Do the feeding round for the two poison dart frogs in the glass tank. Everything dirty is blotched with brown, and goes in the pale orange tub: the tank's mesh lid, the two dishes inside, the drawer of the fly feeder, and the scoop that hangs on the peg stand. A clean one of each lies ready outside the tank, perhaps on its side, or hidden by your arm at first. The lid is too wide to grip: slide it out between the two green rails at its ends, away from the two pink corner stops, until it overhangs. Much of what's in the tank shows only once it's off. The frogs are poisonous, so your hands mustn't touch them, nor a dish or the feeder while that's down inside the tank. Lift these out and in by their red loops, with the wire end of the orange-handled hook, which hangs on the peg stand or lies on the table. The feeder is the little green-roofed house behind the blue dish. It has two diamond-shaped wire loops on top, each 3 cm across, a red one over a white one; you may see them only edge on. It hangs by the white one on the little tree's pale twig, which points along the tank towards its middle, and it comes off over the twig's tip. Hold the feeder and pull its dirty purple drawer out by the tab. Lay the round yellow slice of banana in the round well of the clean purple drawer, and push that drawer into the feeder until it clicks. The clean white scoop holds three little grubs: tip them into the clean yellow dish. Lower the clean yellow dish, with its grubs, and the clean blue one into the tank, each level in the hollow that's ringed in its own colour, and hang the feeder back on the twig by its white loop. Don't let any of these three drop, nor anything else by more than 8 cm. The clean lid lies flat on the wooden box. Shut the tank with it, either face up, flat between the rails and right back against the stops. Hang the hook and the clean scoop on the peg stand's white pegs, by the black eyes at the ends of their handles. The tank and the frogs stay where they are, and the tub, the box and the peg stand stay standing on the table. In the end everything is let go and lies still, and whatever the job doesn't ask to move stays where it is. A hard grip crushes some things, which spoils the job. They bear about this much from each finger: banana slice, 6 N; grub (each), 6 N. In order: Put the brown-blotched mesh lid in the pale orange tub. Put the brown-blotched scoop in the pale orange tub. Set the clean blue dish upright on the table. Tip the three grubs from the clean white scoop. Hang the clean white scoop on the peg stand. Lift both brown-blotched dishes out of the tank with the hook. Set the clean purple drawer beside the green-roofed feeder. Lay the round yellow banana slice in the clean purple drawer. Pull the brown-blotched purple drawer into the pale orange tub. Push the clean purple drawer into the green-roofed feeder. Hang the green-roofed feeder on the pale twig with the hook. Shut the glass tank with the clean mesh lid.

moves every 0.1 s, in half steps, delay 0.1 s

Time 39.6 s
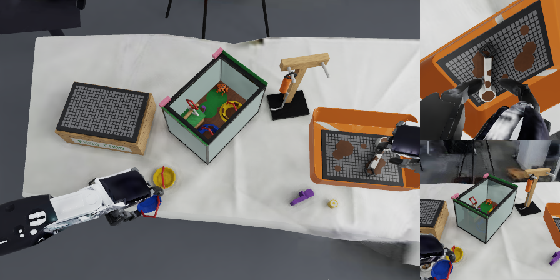C569 R601679313488598516418481555025e594611247 L466676286547587486574469560049e385630252

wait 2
L504500499498500498500e503502504
L512506500491500495500e505508509
L522512501482498490500e513514518
L535516501476498485500e520518527
L547516503471498482500e528522536
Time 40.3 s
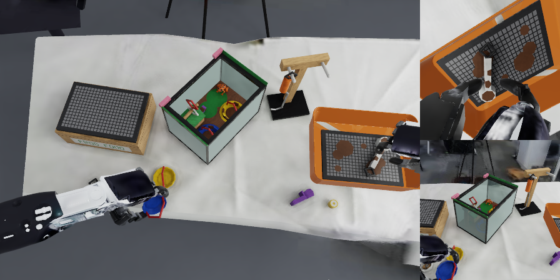C569 R601679313488598516418481555025e594611247 L469678285552583478572471563049e387632255

L555516506467496481500e535524543
L562516507465496479500e541524547
L566514509465494481500e546520550
L568512512465494483500e550516551
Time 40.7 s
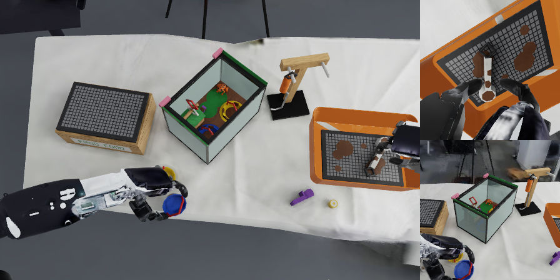C569 R601679313488598516418481555025e594611247 L481681286564566461566479572049e394637263

L569508514465494485500e554512551
L567506517468492487500e555508547
L563504517472492488500e552504541
L555502516477492491500e548502536
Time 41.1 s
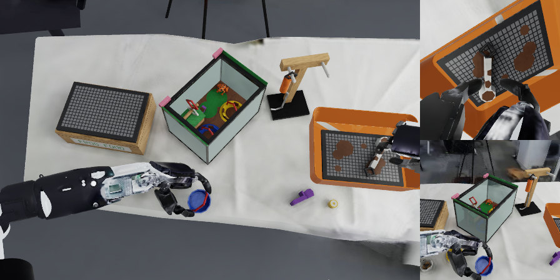C569 R601679313488598516418481555025e594611247 L493683288572550451560490579049e403639272

L544500514483494494500e541500528
L534500511489494496500e531498520
L522500509493496497500e520498513
L509500505e509500505
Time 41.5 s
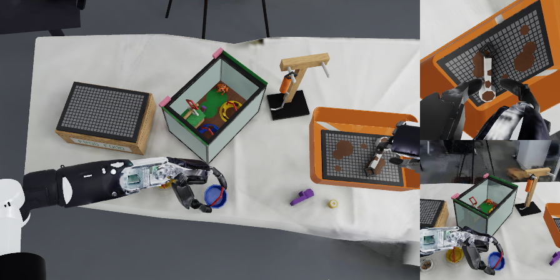C569 R601679313488598516418481555025e594611247 L502683291577538449556499583049e411639278

hold
hold
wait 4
L500504500500486500500
L500508500500474500500
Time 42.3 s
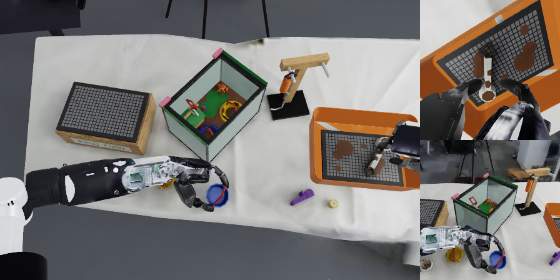C569 R601679313488598516418481555025e594611247 L503683291577538449555499583049e412639278

L499510496498468500500
L499510496498466500500
L499512494498466500500
L499512496498466500500
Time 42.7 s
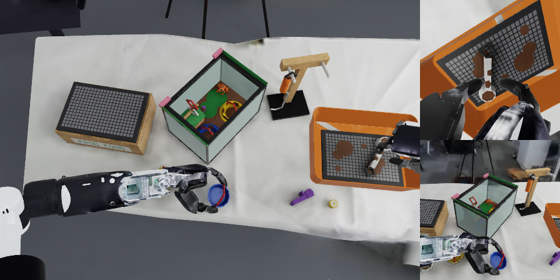C569 R601679313488598516418481555025e594611247 L504685292587538470533499594049e409644274

L501510496498464498500
L503510493500466498500
L501516492498478500500
L501520494498488500500
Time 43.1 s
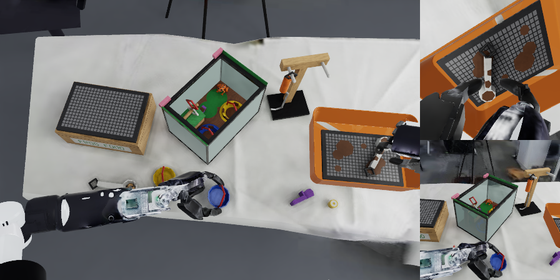C569 R601679313488598516418481555025e594611247 L504687291592538492509499600049e408650270

L502514498500494500529
L500506500500498500529
L498502500500498500515
L498500500500500500505
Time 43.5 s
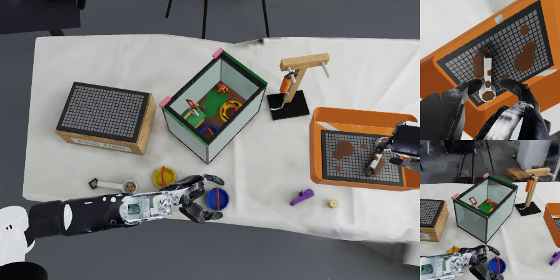C569 R601679313488598516418481555025e594611247 L504689291592538496505499600066e408652268

hold
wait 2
L496490501
L492478501
L490470501
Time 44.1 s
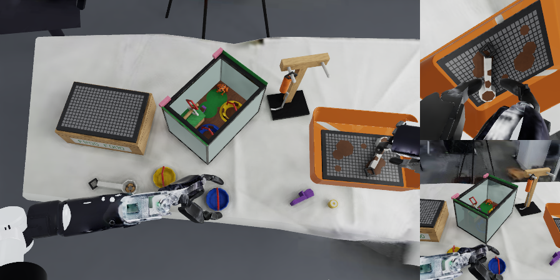C569 R601679313488598516418481555025e594611247 L503688291592538496505499600067e408651268

L492474501
L494474501e492474511
L496472499e492472513
L496468501
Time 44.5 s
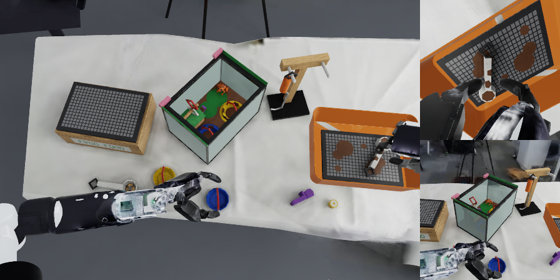C569 R601679313488598516418481555025e594611247 L502683291592538495505500600067e405648269

L496470501
L496470503
L496470501
L496478501e496474511
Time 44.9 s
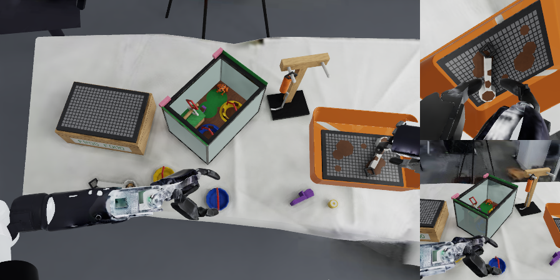C569 R601679313488598516418481555025e594611247 L501677291592538496505499600067e404644270

L496478501e496470513
L496474501
L498470500
L498480502
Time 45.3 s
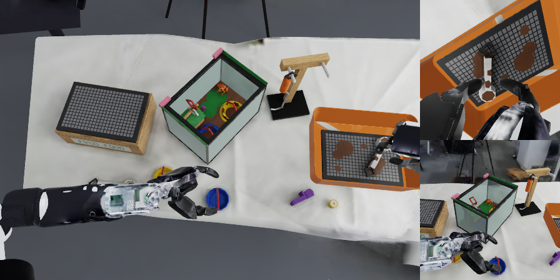C569 R601679313488598516418481555025e594611247 L500672291592538495505499600067e403640271

L500492500e499482508
L500498500e501486508
hold
hold
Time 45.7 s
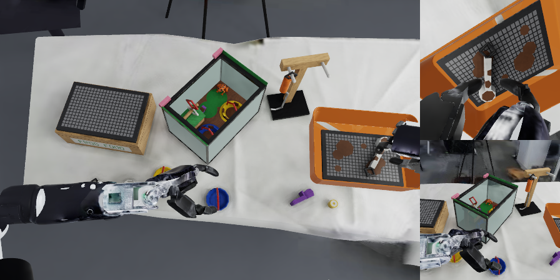C569 R601679313488598516418481555025e594611247 L500671291592538495505499600067e403638272

hold
hold
hold
L500488498
L500476498
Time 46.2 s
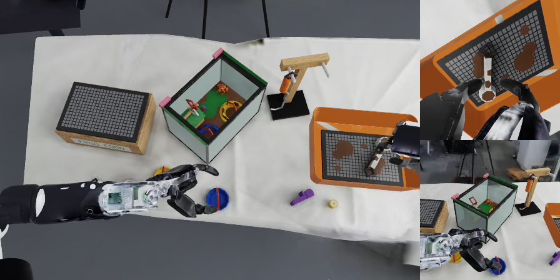C569 R601679313488598516418481555025e594611247 L500670291592538495505499600067e403638272

L500474502
L500474502
L500472500e500466512
L502470500e500460514
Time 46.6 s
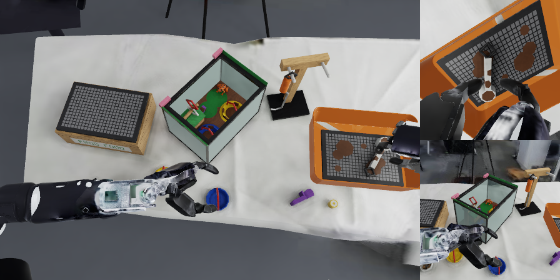C569 R601679313488598516418481555025e594611247 L500666291592538495505500600067e402635273

L500470502
L500470502
L500468502
L502480500e501468508
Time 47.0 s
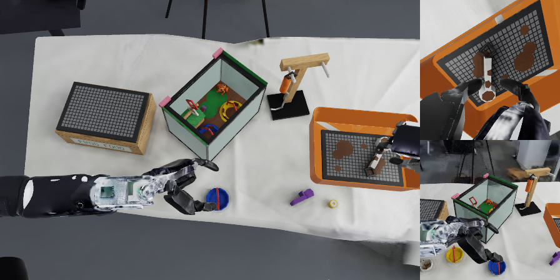C569 R601679313488598516418481555025e594611247 L500660291592538495505500600067e402630274

L502492500e503474508
hold
hold
hold
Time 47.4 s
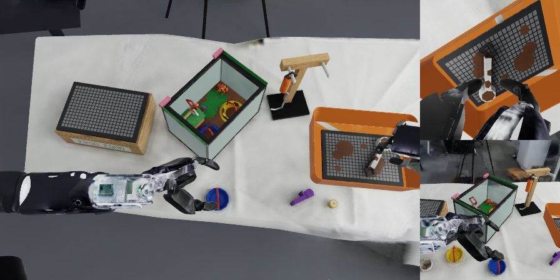C569 R601679313488598516418481555025e594611247 L500658291592538495505500600067e402626275

L491508507500498500500e495496497
L464530528502496502500e482484486
L426556547505494507500e466470475
L385574559506494511500e456458462
L348582554506498515500e450452451
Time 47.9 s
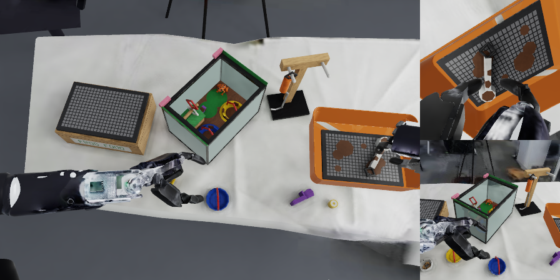C569 R601679313488598516418481555025e594611247 L490666297592540498504497600067e397622271

L318584539505504521500e449450443
L304574514501508524500e455452438
L313558493498508525500e463456443
L346542480495508521500e475466453
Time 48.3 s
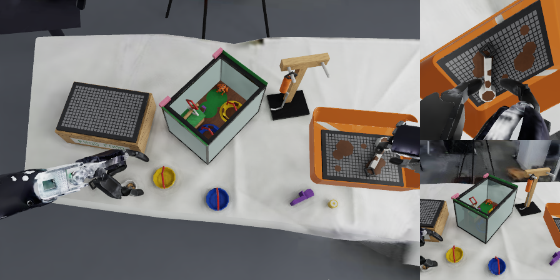C569 R601679313488598516418481555025e594611247 L459680302586550495509495599067e389614262

L403522484496506513500e485480470
L461508494497502507500e494492487
L492500499
hold
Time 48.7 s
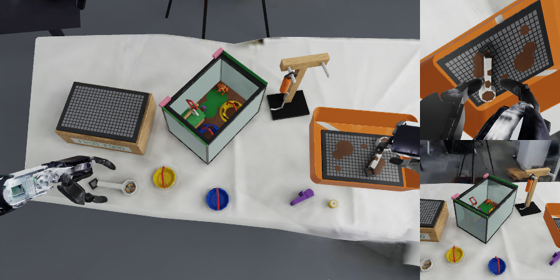C569 R601679313488598516418481555025e594611247 L438686299580559489514500599067e385609255

hold
hold
hold
L502506500500500500460
L502510500500500500460
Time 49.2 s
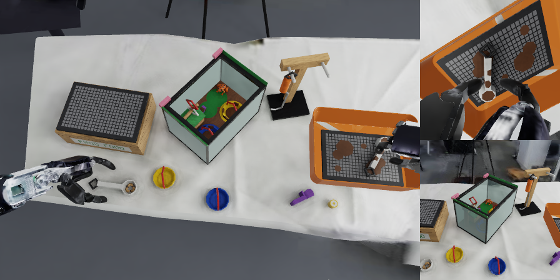C569 R601679313488598516418481555025e594611247 L438686299580559489514500599060e385609255

L504512497500498500480
L502512498
L503512495
L504510497
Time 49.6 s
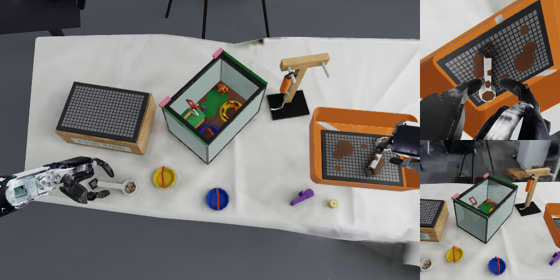C569 R601679313488598516418481555025e594611247 L438688299580559490513499599031e386610256

L502510498
L502508498
L502508498
L502510498
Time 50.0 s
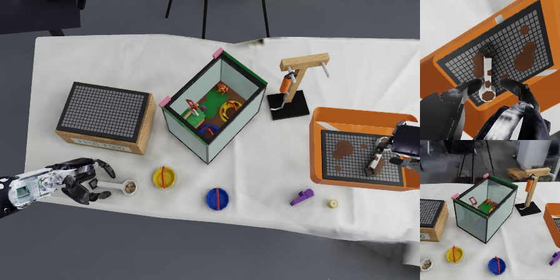C569 R601679313488598516418481555025e594611247 L438689299580559490513499599031e386611256

L502512498
L502510498
L502510498
L502510498
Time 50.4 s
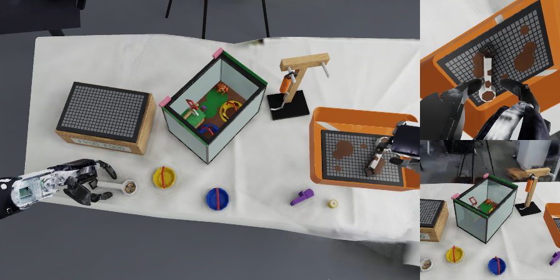C569 R601679313488598516418481555025e594611247 L439691299580559490513499599031e386612257

L502510498
L502506500
hold
L500504500500500500470
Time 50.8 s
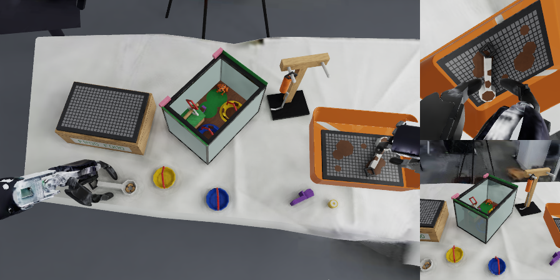C569 R601679313488598516418481555025e594611247 L439691299580559490513499599031e386612258

L500504500500500500470
L500502498500500500494
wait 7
L500490498
L500478498
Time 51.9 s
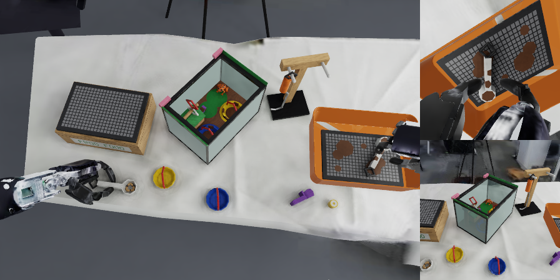C569 R601679313488598516418481555026e594611247 L439692299580559490513499599008e386612258

L500468502
L503464506
L503474506
L507476505502496498496
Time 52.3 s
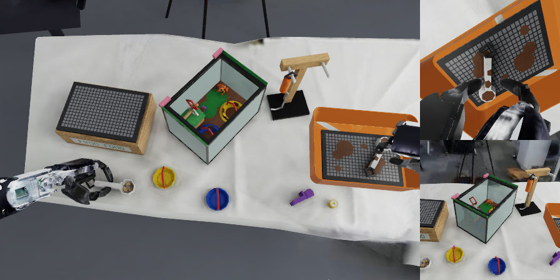C569 R601679313488598516418481555026e594611247 L439688298580559489513500599008e385610256

L513472504502494498496
L517468506502492498496
L517468506502492500496
L517468506502492500496
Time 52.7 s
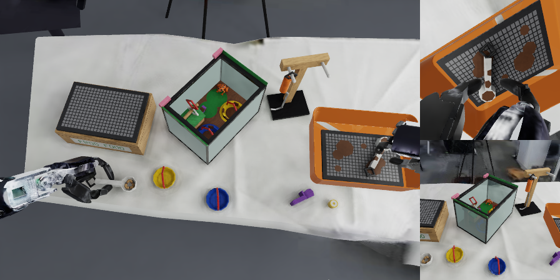C569 R601679313488598516418481555026e594611247 L441683298581559493508500600008e385608254

L513474504
L519482505502492498496
L525486506502488498496
L531484506502486498496
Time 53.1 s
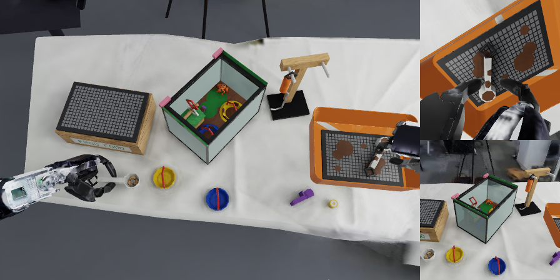C569 R601679313488598516418481555026e594611247 L443679299581559498503500600008e384607252

L531484504502486500496
L531484504500488500496
L525486504500490498496
L525488504502490498496
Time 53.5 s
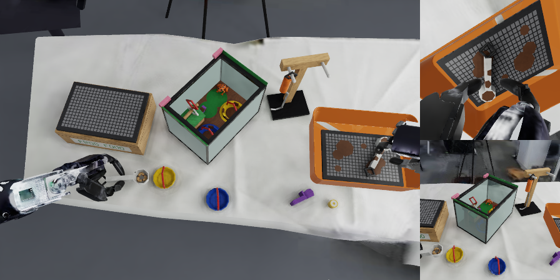C569 R601679313488598516418481555026e594611247 L449677300580559507492500600008e385607254

L527490504502490498496
L529492502502490498496
L525494502500490498496
L522494501500492498496
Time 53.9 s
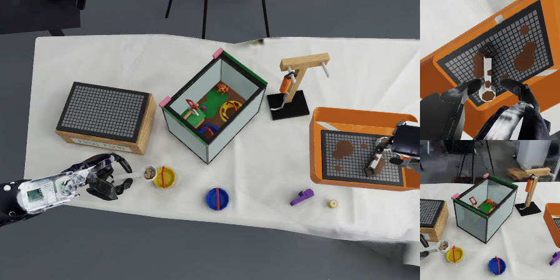C569 R601679313488598516418481555026e594611247 L454676300580559514483499599008e386608255

L521492503500494500496
L518492501500494500496
L517492504502494498496
L514494502502496498496
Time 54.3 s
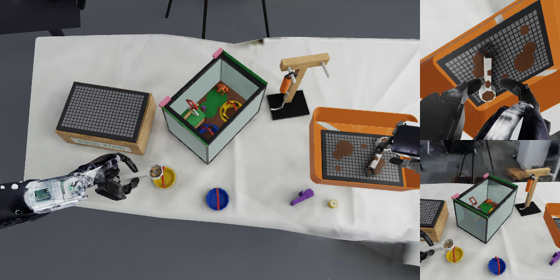C569 R601679313488598516418481555026e594611247 L457675301579559518478499598008e386610257

L512496502500496500496
L512496502500496500496
L512496502500496498496
L512496500
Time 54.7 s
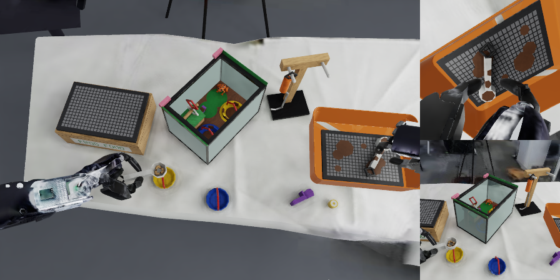C569 R601679313488598516418481555026e594611247 L460675301578559521475499597008e387611259

L510496501502496498496
L510496501
L510496501500496500496
L510496503
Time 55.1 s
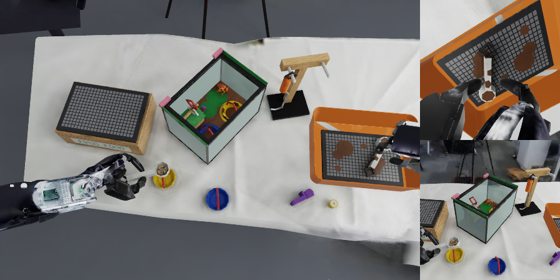C569 R601679313488598516418481555026e594611247 L461675301578559523472499596008e388611260

L512496502500496498496
L510496503
L510496501500498500496
L510496501500496500496
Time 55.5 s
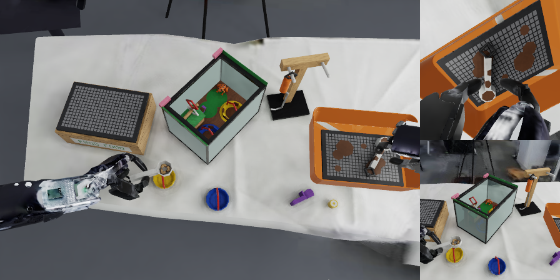C569 R601679313488598516418481555026e594611247 L463675301577559525470499595008e388612261

L512496500
L508496501
L504496501
L502496502
